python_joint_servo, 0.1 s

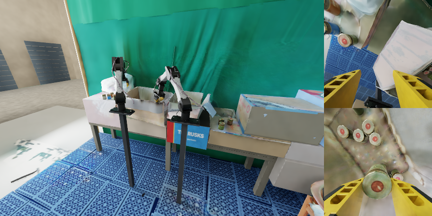R joints 40 137 108 -45 -6 -15, 384 76 330, 12 26 -96, 83 -55 -4, 48. L joints 30 116 107 -75 0 1, 357 484 467, 9 6 -99, 49 -87 -1, 63. Camera -818 -370 767, 88 30 -38, 32 -95 0
right.servo_j([0.700, 2.392, 1.878, -0.789, -0.111, -0.264])
right.gripper.move(0.048)
left.servo_j([0.529, 2.027, 1.868, -1.304, 0.000, 0.014])
left.gripper.move(0.063)

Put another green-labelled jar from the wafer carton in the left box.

right.servo_j([0.728, 2.492, 1.936, -0.730, -0.089, -0.288])
right.gripper.move(0.036)
left.servo_j([0.611, 2.109, 1.948, -1.304, 0.010, 0.026])
left.gripper.move(0.064)
